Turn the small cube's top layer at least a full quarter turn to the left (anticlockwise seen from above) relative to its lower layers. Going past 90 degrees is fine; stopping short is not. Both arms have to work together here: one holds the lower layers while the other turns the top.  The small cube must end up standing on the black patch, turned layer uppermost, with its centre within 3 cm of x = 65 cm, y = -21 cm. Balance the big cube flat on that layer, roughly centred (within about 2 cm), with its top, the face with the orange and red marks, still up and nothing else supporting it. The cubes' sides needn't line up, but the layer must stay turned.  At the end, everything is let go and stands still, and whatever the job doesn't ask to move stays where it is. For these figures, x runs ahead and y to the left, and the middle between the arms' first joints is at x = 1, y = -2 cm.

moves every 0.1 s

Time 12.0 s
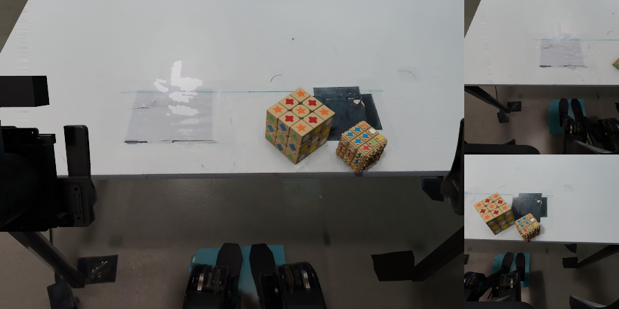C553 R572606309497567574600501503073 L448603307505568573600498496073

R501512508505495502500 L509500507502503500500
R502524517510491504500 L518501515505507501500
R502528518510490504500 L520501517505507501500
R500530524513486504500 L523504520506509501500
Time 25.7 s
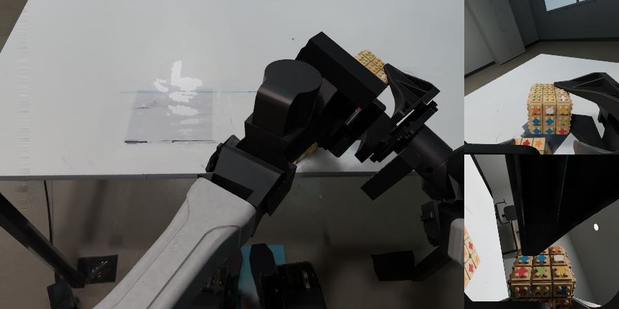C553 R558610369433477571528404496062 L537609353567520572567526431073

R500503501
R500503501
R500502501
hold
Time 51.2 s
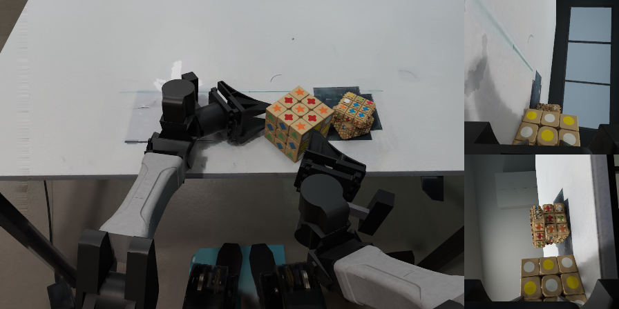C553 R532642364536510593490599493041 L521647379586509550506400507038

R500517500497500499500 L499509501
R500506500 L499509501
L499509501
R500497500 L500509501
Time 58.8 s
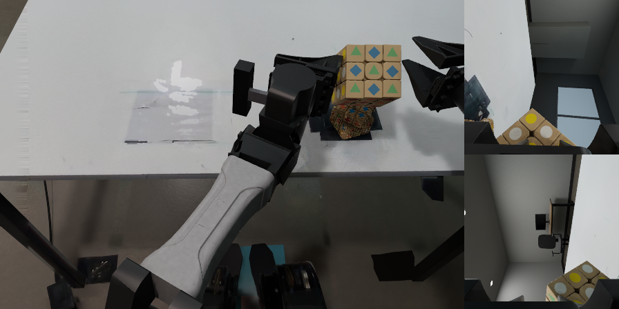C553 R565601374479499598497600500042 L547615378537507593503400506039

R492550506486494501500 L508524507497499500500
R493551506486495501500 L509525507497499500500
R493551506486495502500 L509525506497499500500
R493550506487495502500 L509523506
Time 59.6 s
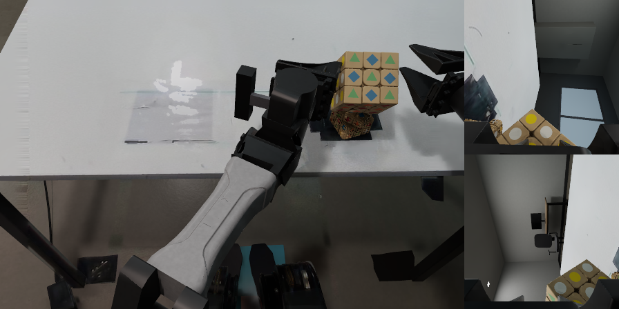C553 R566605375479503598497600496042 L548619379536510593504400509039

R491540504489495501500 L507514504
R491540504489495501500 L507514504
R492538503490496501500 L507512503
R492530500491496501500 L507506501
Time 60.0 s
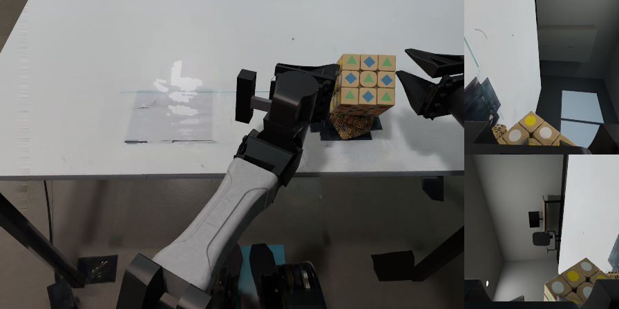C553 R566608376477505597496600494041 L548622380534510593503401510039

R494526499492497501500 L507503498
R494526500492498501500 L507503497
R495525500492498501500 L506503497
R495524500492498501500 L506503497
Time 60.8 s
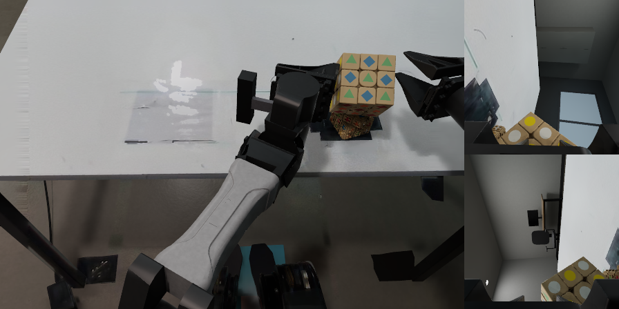C553 R566609376476506597496600493041 L548622381533509594503400509039

R495520499494499500500 L505502496
R495520499494499500500 L505502497
R495519499494499500500 L505502497
R495519499494499500500 L505502497
R495519499494499500500 L505502497
R495519499494499500500 L505502497
R495519499494499500500 L504502497
R495519499494499500500 L504502497
R495519499494499500500 L505503497
R495520499494499500500 L504502497
R494516500495499500500 L506503498499501500500
R493513500496499500500 L507503499
R493511500497499500500 L508503499
R492509500498500500500 L509504499498500500500
R491506500499500500500 L510504499497500501500
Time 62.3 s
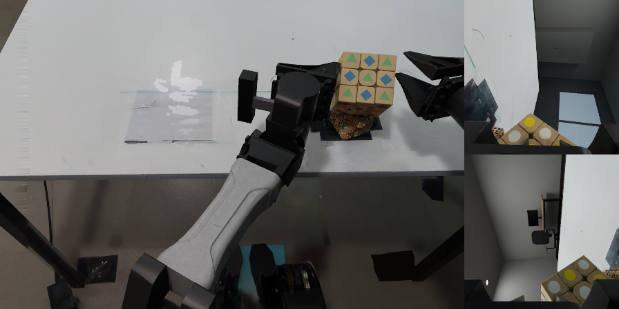C553 R566609376476506597496600493040 L549622382533508594502400508039

R491504501 L510504498497500501500
R491504501 L509504496497500501500
R491504501 L508504495497500500500
R491504500 L508504494497501500500
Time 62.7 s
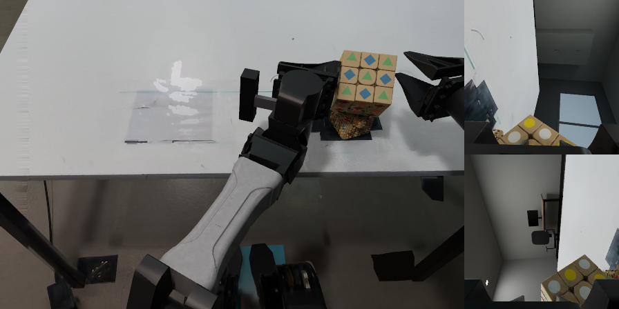C553 R566609376476506597496600493040 L549622383532509594503400508039

R491504500 L508504494497501500500
R491504501 L508504494497501500500
R491504501 L508504494497501500500
R491504500 L508504494497501500500
R491504500 L508504494497501500500
R491504500 L508504494497501500500
R491504501 L508504494497501500500
R491504501 L508504494497501500500
R491504500 L508504494497501500500
R491504500 L508504494497501500500
R491494498 L508499492497501500500
R490484496 L507494489497501501500
R489477493 L506488487497501501500
R488471491 L505481485497501501500
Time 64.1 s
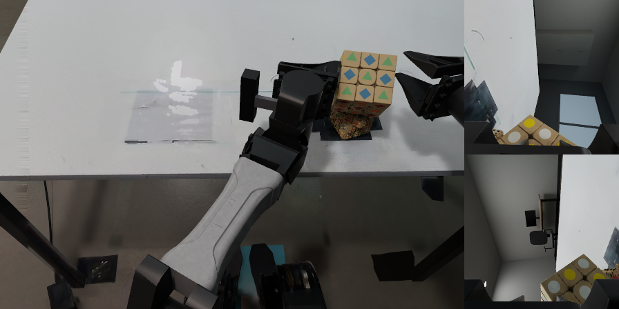C553 R566609376476509597495599490040 L549622383531509595503400509039

R481467489500499500500 L498476483497501501500
R474462488501499500500 L490472482497501502500
R461465490501498500500 L477474483497501502500
R450467492502497500500 L466476486
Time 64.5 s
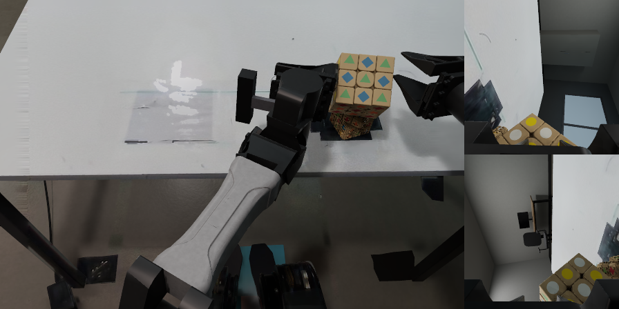C553 R563609376477516596495598483040 L546622380530514594505401513039

R442469494503497501500 L458478490500501501500
R439470494504496501500 L457479493501502501500
R443474496504497502500 L461481495503503501500
R448477499504498502500 L465479494504505500500
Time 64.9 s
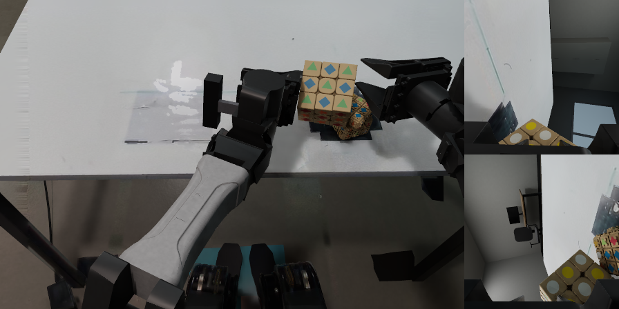C553 R547613375473524593497597474041 L531627381526521594508402520039

R454473504507499503500 L468476493506506499500
R455472508509500503500 L469474494507505499500
R456476510509500504500 L470476496508505499500
R458480511508500504500 L471478497508505499500
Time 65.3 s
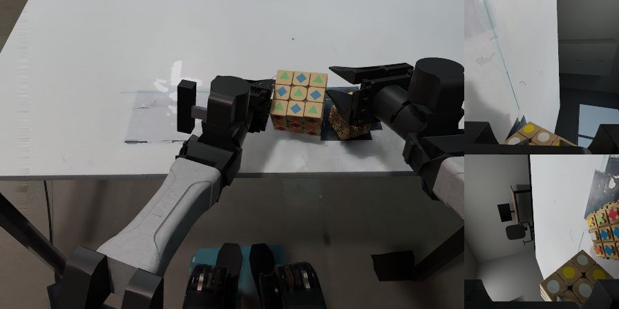C553 R536620377471530591498595468041 L520634383526525593511403523039

R465482509510500505500 L479481495509505498500
R472477506513501506500 L485480494509505498500
R480473504516501506500 L494479493510504496500
R486477503517501506500 L499482492510505497500
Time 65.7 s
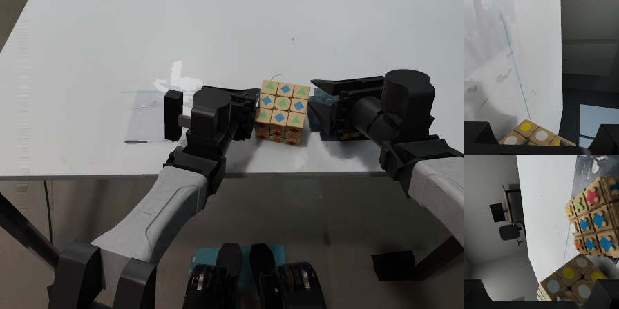C553 R531627378471532590497594465041 L515640384526522594511403520039

R487477503516501505500 L501483491508504498500
R487483502514501504500 L502489490505505499500
R488489502511501503500 L502494490503505499500
R488490502510501503500 L503495490502505500500
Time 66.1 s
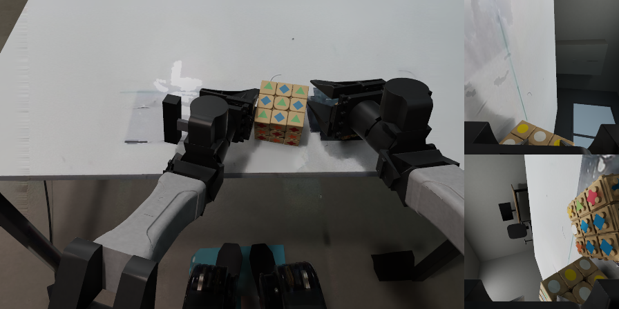C553 R531627378471527592496595471041 L514640384526518595509402516039

R488494502509500502500 L503499490501505500500
R488497501507500502500 L504502490500505500500
R488499500506500501500 L504503490500505500500
R488498499506500501500 L505501491501505500500
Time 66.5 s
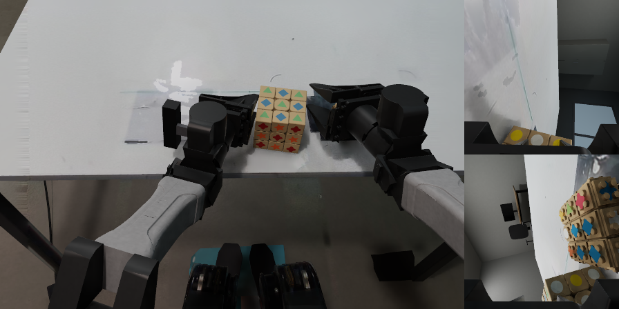C553 R531631379471526592495596472041 L513643383526518595509402516039

R488494499507500501500 L505497493502504500500
R488493499507500501500 L505498493502504500500
R488496499507500501500 L505501493502504500500
R488499499506500501500 L505503493501504500500
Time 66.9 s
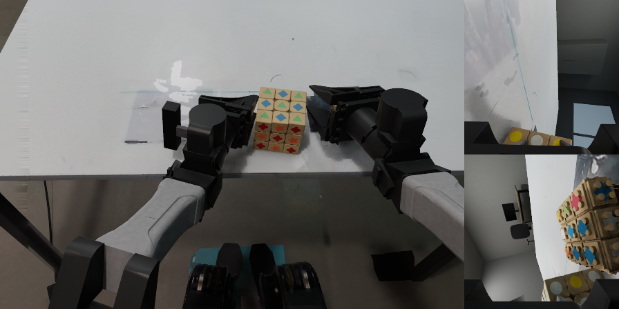C553 R531631379471524593494596474041 L513643383526517595509402515039

R488498499505500501500 L505503494501504500500
R488498499504500501500 L505503494500504500500
R488498499504500501500 L505503494500504500500
R488498499504500501500 L505503494500504500500
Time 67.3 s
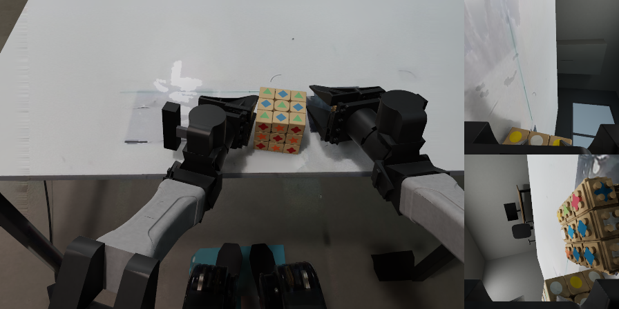C553 R531631379471522593494597475041 L513643383526517595509401515039

R488498499504500501500 L505503494500504500500
R488498499503500501500 L505503494500504500500
R488498499503500501500 L505503494500504500500
R488498499503500501500 L505504494500504500500
R488498499503500501500 L505503494500504500500
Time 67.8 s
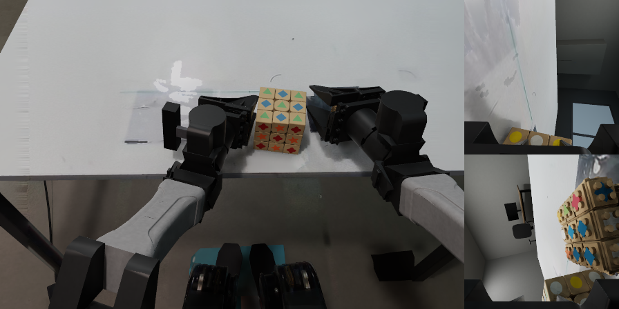C553 R531631379471522593494597475041 L513643383526516595509401515039

R488498499503500501500 L505503494500504500500
R488498499503500501500 L505503494500504500500
R488498499503500501500 L505503494500504500500
R488498499503500501500 L505503494500504500500
R488498499503500501500 L505503494500504500500
R481497498503500501500 L499502493500504500500
R475496498503500501500 L493501492500504500500
R469495497503500501500 L486500492500504500500
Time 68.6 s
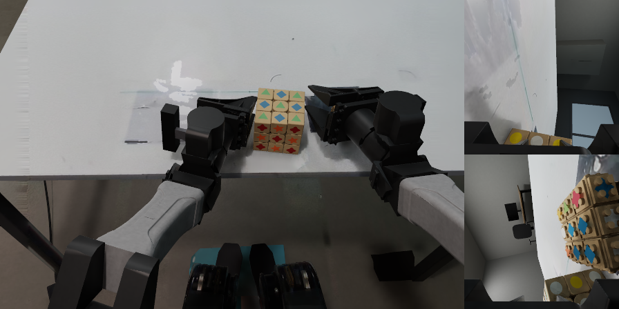C553 R530631379472522593494597475040 L512644383526515595508401514039

R465495497503500501500 L483497491499505500500
R476493496503499501500 L481497493498505501500
R487491496503498501500 L480497495498504501500
R498490496501498500500 L479497497496501502500
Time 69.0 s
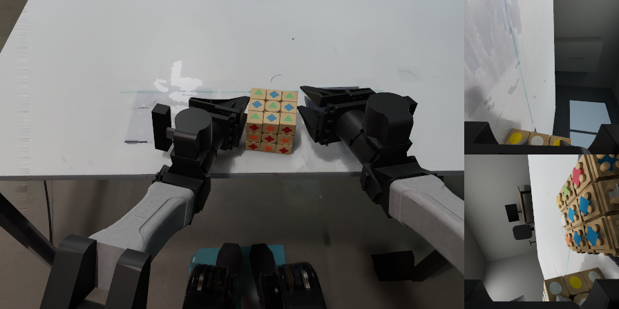C553 R527631379472522594494597476040 L509644383529514595508401512039

R506489496500498500500 L476498499495497502500
R506492496499505498460 L475499498494498501461
R507495496499512496460 L474501497492499499461
R508492498502519495473 L472506496490500499473
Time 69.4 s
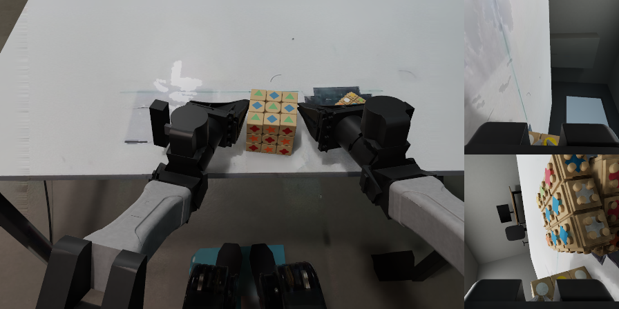C553 R527636378474528592495595469003 L510640382533512594506401510003

R510486501506524494495 L471516496487501498495
R510489502506521494500 L471520497486500498500
R510496504506516496500 L472522498485500498500
R510502505505511497500 L474524500486498499500
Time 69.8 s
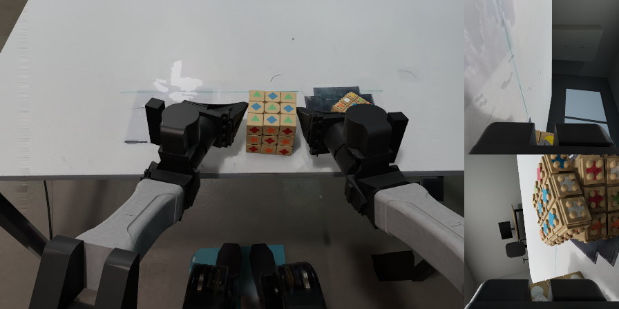C553 R526638378488528595496596471000 L509640381539513591504401512000

R509506505504509498500 L475525502486496500500
R508508506503507498500 L476526504487495501500
R508507506503507498500 L476526504488494501500
R507506505503506498500 L476526505488494502500
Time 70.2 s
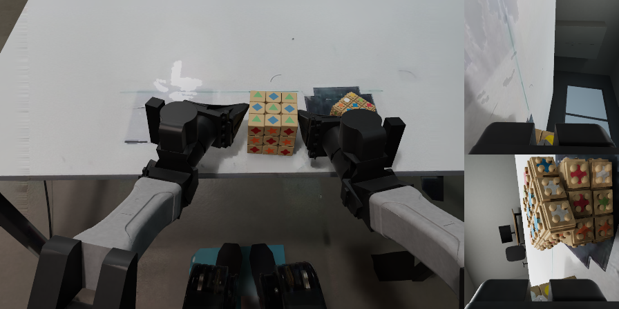C553 R527641379490529595495596471000 L509641380541515590503401515000

R506505504503505499500 L475527506489493502500
R505504504504505499500 L476528507489492502500
R505505504503504499500 L476528508489492502500
R504506504503504499500 L476529509489492502500
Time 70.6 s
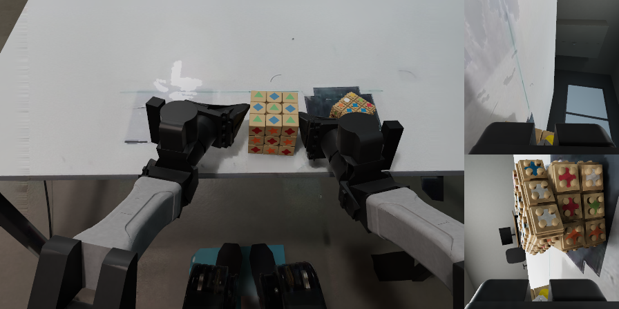C553 R527643380492528596495596472000 L509641380542515589503401516000

R504506503503503499500 L476529509489492502500
R503505502502503499500 L476529508489492502500
R503503501502503498500 L475529507489492502500
R503503501501503498500 L476529506489492502500
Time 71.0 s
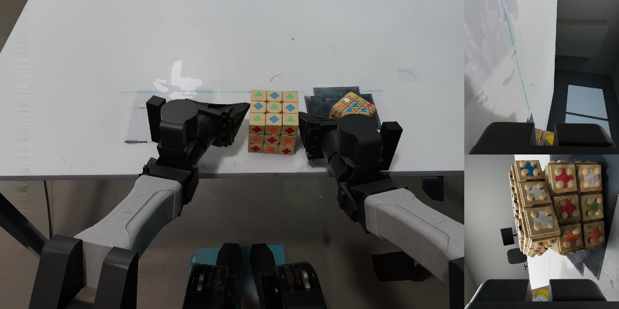C553 R527644381492527596495596473000 L510641381542515589503401516000

R503503501501503498500 L476529506489492502500
R503503501501503498500 L475529506489492502500
R503503500501503498500 L476529506490492503500
R503501500 L477528506490492503500
R504499500 L478525506492493503500
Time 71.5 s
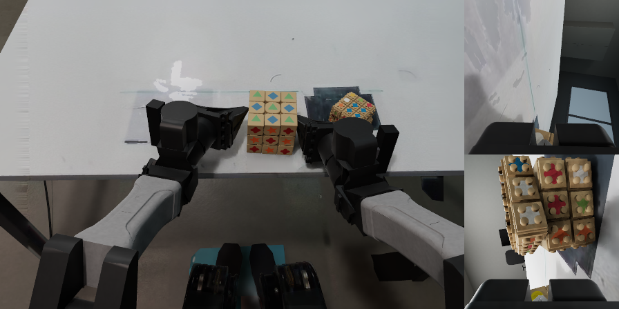C553 R526647380493528596496596472000 L509645381541521589503402522000

R505495502 L480517505494493503500
R508491503503502500500 L484505505498495502500
R511487505504503501500 L487493505502496501500
R513485505504504501500 L490487505505496500500
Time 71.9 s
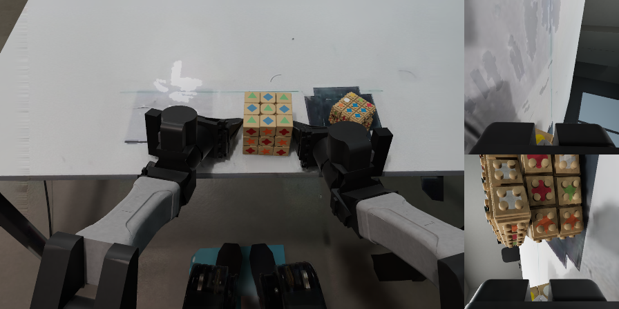C553 R524649379491530595497595470000 L506652380538529588505405530000

R513485506504504501500 L493486505506497500500
R513485506504504501500 L496485504505498499500
R510485505504504501500 L497484504506498499500
R509485505504503501500 L498483504506499499500
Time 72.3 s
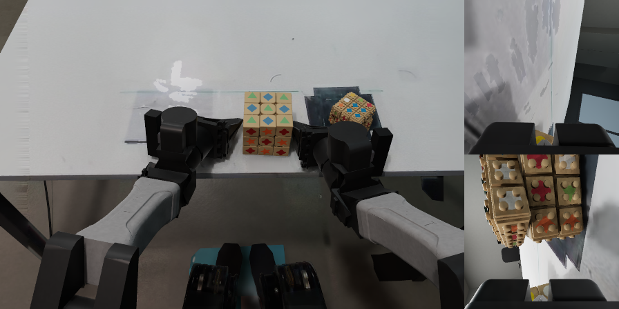C553 R524649379491530595497595470000 L506652381537528588505404528000

R508486505504503501500 L498485503505499499500
R507486504504503501500 L499489501503500499500
R504486503504502501500 L499491500
R502487502503501501500 L499493500
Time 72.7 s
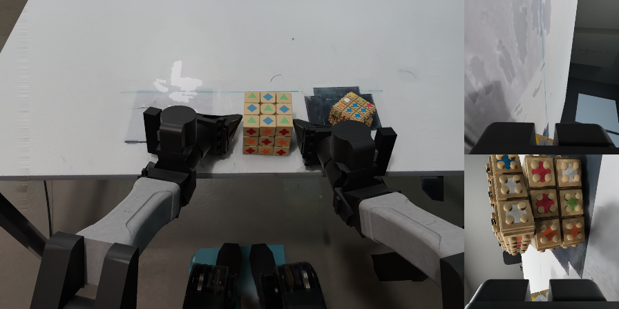C553 R526648380493529595497596471000 L506650381537525589504403526000

R500489501 L498494499
R500490501 L499495499
R500491501 L499495499
R500491501 L500495499
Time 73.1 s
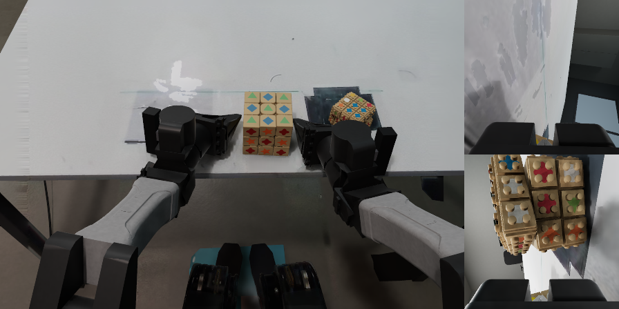C553 R526648380493528596497596471000 L505650382537525590504403526000

R500491501 L500495499
R500492501 L500496499
R499493501 L500498500
R500496501
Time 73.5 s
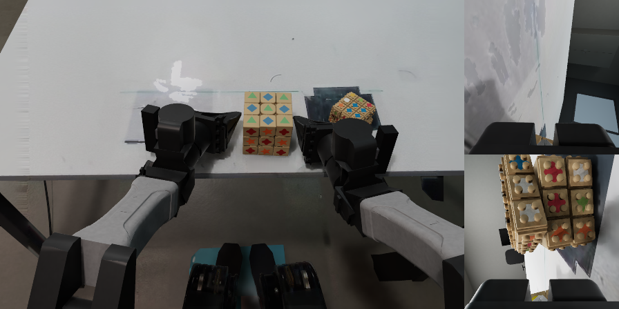C553 R526646380493527596496596473000 L505648382537524590504403525000

L500502500
L500503500
L500502500
L500503500
L500503500
L500502500
L500502500
L500502500
R495501501500495500500 L501499497499495500500
R492502503500490500500 L502496495499489500500
R489502503500490500500 L506496495499490500500
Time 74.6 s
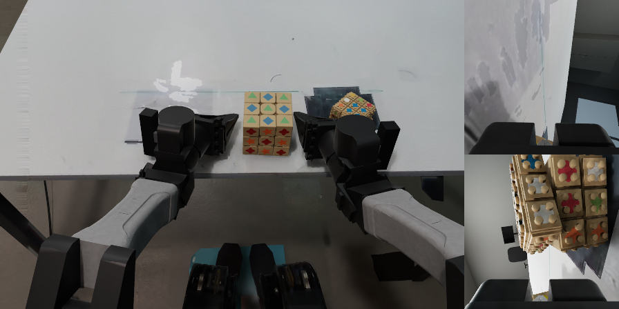C553 R526643381490525596496597475000 L504649381532526591504404526000

R486507502499492499500 L510492497501493500500
R487517499497494498500 L512491499502497499500
R485523497495495498500 L510493499
R485525498495496498500 L509493500
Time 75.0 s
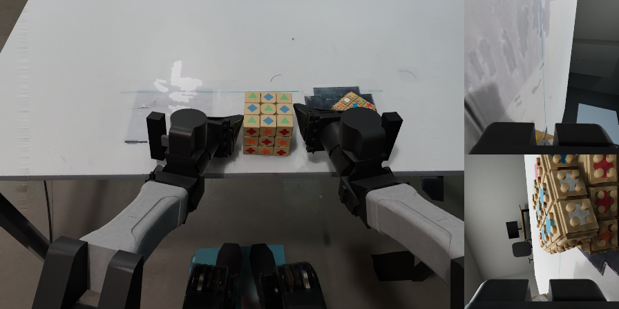C553 R526639382488522597495597477000 L507649380529526592504404526000

R486526498495497498500 L508493500
R484526498495497498500 L509493500
R483528498494497497500 L512493500
R485528499494497497500 L511493500
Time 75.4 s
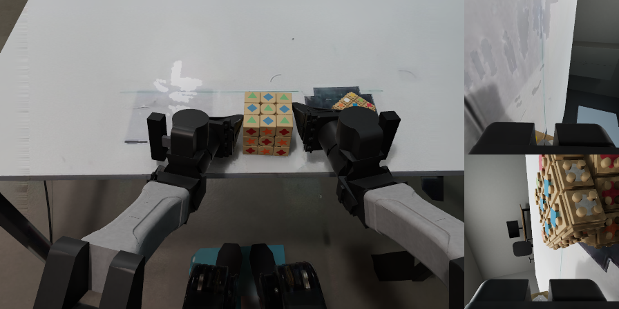C553 R524638382487522597495597478000 L507649381527526593503404526000

R486528499494497498500 L510493500
R486529498495497498500 L510492499
R487529498495497498500 L510492499
R487529498495497498500 L510493499
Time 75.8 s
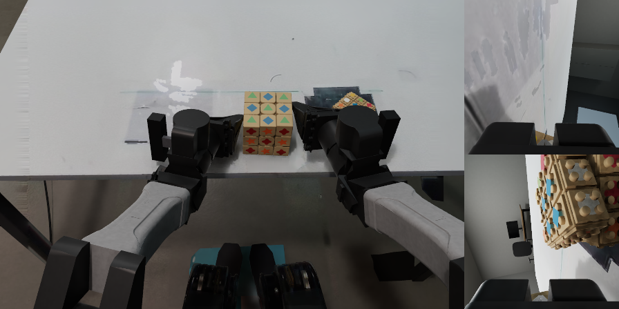C553 R524638382488522597495597478000 L507649381526526593503404526000

R487529498495497498500 L510493499
R487529498495497498500 L510493499
R488527496494497498500 L510493499
R489523495494497498500 L510493499
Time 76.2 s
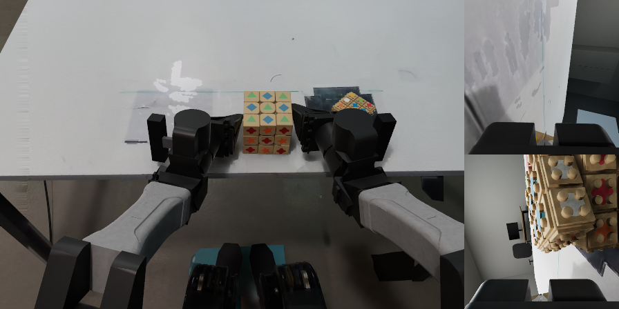C553 R524641383489522597495597478000 L506649381524526593502404526000

R489518494495496498500 L510493498501503499500
R490515493495496498500 L511493498501503499500
R490515494495496498500 L510494498501503499500
R491514494495496498500 L510494498502503499500
